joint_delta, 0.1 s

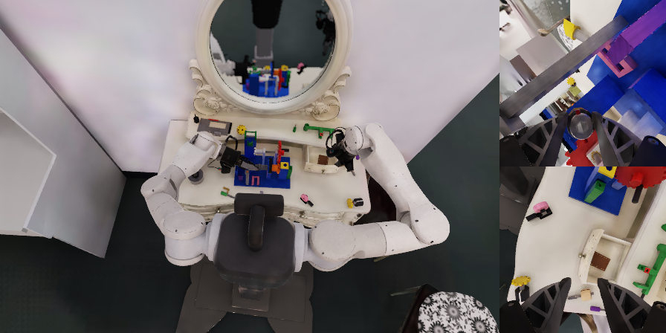R joints -6 -11 18 -112 2 15 87, 387 -307 230, 19 10 -98, 94 28 21, 33. L joints -140 55 156 -62 123 -38 73, 405 10 93, -24 -92 -31, 66 9 -75, 28. Camera -199 12 1242, 47 2 -88, 6 -100 1

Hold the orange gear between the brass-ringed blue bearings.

R500500500500500500500499 L501502499498499499495472
